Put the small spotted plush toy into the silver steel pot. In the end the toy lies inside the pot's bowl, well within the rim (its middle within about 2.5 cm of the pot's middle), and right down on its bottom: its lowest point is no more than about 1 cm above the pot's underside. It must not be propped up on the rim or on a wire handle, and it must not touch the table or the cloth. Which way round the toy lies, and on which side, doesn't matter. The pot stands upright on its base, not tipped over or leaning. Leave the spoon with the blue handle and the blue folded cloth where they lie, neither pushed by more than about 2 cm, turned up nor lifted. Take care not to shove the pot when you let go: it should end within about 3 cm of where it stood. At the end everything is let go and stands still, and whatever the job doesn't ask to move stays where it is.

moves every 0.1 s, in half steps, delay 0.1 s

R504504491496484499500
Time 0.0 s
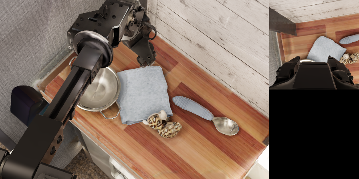C568 R502662335513597521434493575049

R510504479491470496500
R515508472489466496500
R521510467487466497500
R523510464489468498500
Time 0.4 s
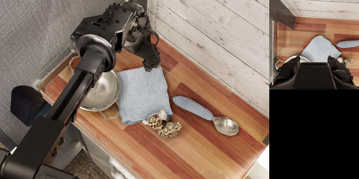C568 R503664332512598518418499558049

R521512465489468498500
R521512463490468500500
R521512465490468500500
R521514465490468500500
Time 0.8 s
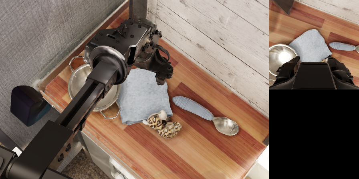C568 R507668326509599512406504534049

R521514465490466500500
R521514465490466500500
R521516467492468502500
R520516467492468502500
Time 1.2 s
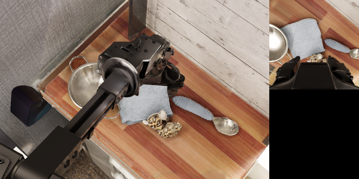C568 R511671319506600506400506503049

R520518469490468502500
R518522470490466502500
R518522471492468502500
R514512479494482501500
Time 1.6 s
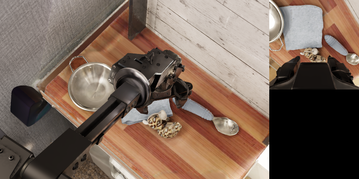C568 R514676313504600501403504477049

R511510483496486501500
R509512486496482501500
R509514486497484503500
R510510488497486503500
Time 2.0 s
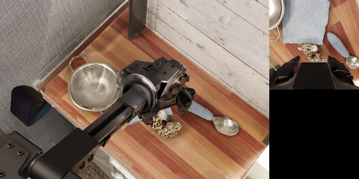C568 R515678311503600499406502467049

R506504490496492501500
R505506493496488501500
R505510493496478501500
R505512493495476503500
